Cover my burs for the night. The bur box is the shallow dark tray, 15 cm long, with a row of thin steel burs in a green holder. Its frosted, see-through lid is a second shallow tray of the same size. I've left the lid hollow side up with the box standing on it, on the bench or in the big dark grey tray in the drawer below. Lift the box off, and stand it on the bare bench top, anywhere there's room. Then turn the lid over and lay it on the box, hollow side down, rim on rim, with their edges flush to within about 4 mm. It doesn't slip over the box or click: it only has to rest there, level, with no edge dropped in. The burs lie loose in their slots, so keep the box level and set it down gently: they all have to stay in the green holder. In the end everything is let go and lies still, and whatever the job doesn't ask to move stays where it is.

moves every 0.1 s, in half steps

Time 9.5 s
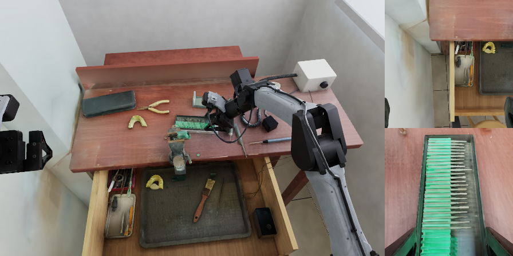C554 R512677385429570503506502600059 L416606307493588547599503510098

R502458496
R502458496
R502458496
R502460502
R500468504
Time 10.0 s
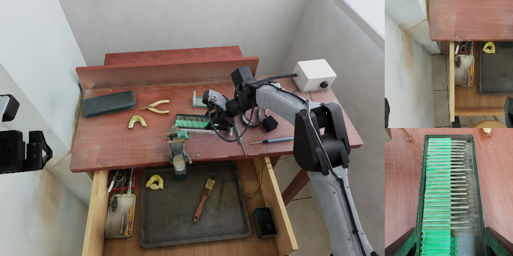C554 R512674384428570503506502600059 L416606307493588547599503510098

R500482504
hold
R502506500
R502506500
R502506500
R502506500
R502506500
R502504500
R500504500
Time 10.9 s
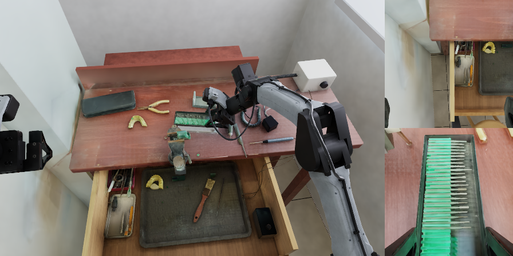C554 R512672384428570504506500600059 L416606307493588547599503510098

R500504500
hold
R492482505498506500490
R483460509498512500490
R455430517500520500490
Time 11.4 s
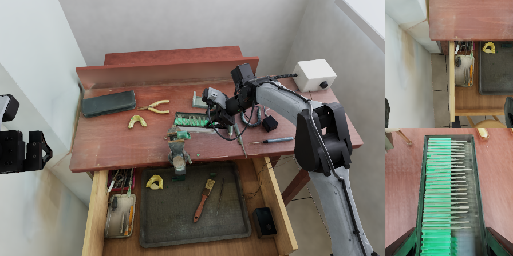C554 R511672384430571504509503600059 L416606307493588547599503510098

R430396525504524502490
R402376523508528505490
R390378516506532506490
R401406505502532504490
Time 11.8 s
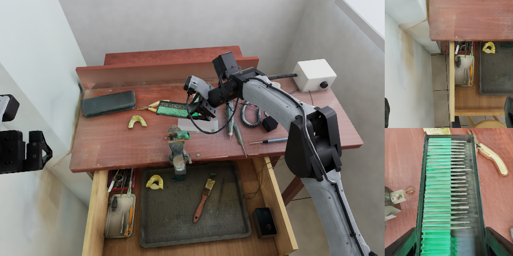C554 R495658384430570512518501598059 L416606307493588547599503510098

R414426501502532504490
R428452501500532502490
R430464499500530502490
R424466498504530502490
